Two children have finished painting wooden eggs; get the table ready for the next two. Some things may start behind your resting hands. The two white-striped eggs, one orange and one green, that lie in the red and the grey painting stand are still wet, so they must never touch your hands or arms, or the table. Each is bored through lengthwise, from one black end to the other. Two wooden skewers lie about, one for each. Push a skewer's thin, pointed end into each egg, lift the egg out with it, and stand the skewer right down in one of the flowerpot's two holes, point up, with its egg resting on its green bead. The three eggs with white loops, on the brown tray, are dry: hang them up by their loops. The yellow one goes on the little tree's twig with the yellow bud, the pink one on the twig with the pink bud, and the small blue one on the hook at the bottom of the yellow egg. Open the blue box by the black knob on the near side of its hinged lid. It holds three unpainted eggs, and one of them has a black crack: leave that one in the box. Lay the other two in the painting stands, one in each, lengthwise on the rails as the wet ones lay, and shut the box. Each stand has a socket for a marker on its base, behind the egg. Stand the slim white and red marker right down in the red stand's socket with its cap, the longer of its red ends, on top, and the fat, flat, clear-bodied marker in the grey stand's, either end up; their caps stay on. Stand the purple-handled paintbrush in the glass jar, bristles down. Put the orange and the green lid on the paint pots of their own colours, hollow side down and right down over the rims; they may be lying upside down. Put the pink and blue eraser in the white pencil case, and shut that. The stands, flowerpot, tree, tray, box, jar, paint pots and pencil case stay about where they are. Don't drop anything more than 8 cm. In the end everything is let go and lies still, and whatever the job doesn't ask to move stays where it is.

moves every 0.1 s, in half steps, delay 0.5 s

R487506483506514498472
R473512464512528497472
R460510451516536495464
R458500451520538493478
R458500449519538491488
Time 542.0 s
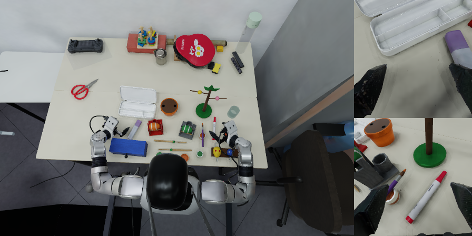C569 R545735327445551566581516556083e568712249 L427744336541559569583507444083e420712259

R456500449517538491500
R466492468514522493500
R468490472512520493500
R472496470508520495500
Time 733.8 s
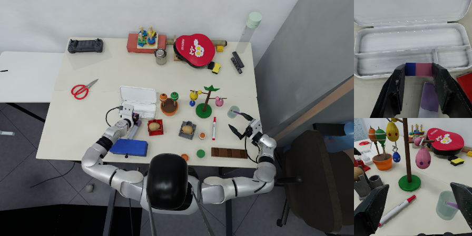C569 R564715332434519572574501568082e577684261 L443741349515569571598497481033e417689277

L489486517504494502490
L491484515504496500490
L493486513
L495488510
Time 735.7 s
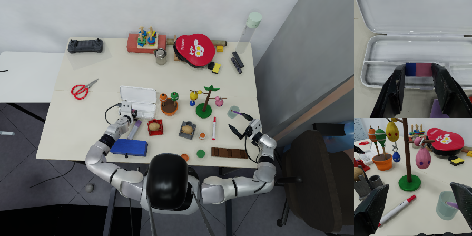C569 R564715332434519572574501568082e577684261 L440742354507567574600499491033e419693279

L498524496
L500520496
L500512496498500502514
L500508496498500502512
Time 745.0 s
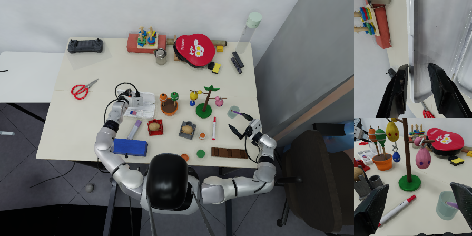C569 R564715332434519572574501568082e577684261 L438730374508562578494578438025e428686292

L496510450468500504500
L496512444472502502500
L496518440476502502511e476498478
L498522442478502502511e478502478
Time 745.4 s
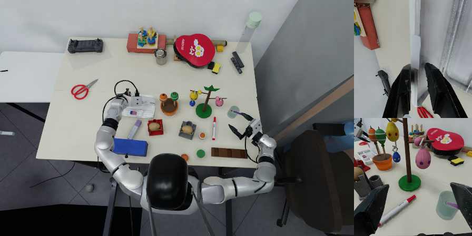C569 R564715332434519572574501568082e577684261 L436730369507575566492567426018e428684292

L502526448482502503510
L503526454488502503505
L501534460492502501500
L500538466
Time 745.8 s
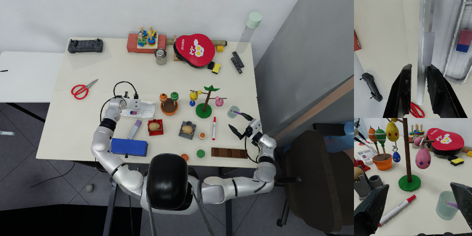C569 R564715332434519572574501568082e577684261 L435732361505584554492554416020e427682290

L502540474
L500540478
L501536486
L499532488
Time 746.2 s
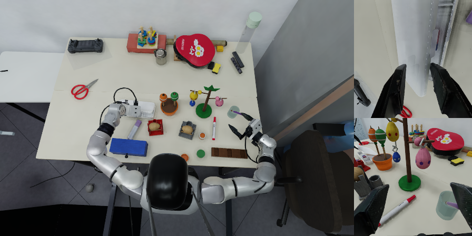C569 R564715332434519572574501568082e577684261 L434737351504589545491545411032e423682286

L499526492
L502524494
L504498494
L501474490
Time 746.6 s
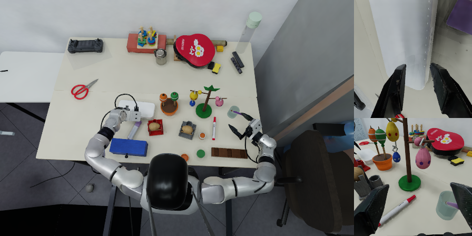C569 R564715332434519572574501568082e577684261 L434743347505589544490545411032e421683284

L501456486
L505450486
L505466490
L506486496
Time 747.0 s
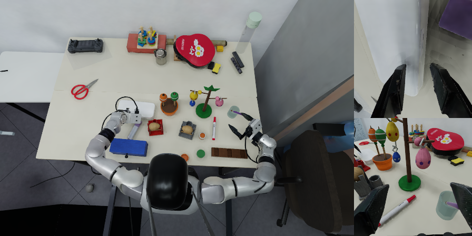C569 R564715332434519572574501568082e577684261 L434747346505589545490545411032e421684284

L506498500
L504498502
L504498502
L504498502
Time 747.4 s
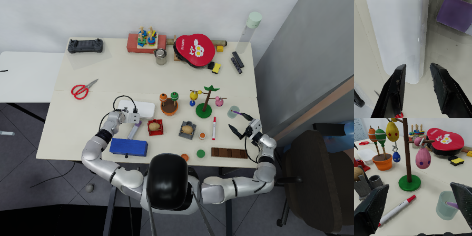C569 R564715332434519572574501568082e577684261 L433739344504589545490545411032e420681281

hold
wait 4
L502500500492486497500
L504502502486474495500
L504502504481464493508
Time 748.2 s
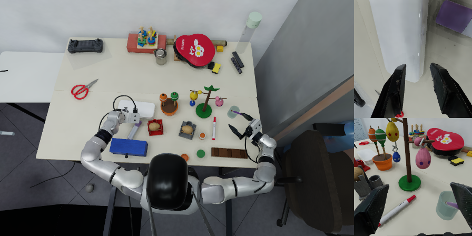C569 R564715332434519572574501568082e577684261 L434739344505590544490544411032e420681281

L500504502479460493508
L500504500479458493509
L500502498478458496505
L500502498480458495507
L500502498480458497505
L500502496480456497500
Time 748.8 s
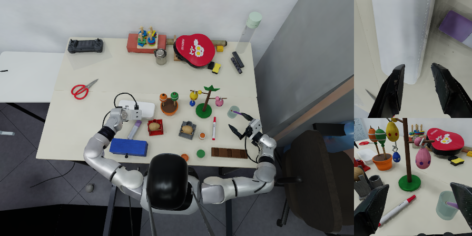C569 R564715332434519572574501568082e577684261 L436739345502593537504537407037e422681285

L502500496482456499500
L501502492482456501500
L501502490482456501500
L503502488484456501500
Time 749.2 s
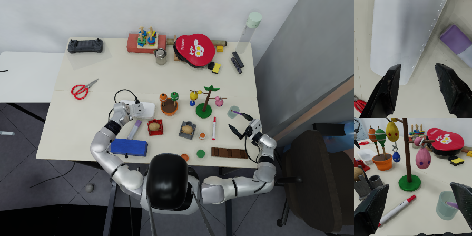C569 R564715332434519572574501568082e577684261 L438739345498597525527524407047e427682291

L505500488486456501500
L507500485486454503500
L509498483486454503500
L509498481488456505500
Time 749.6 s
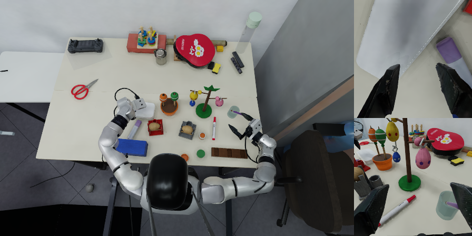C569 R564715332434519572574501568082e577684261 L440739345496599514550514414048e434683296

L501496482490460505500
L503498486492470505500
L501496490494476504500
L501496490496480506500
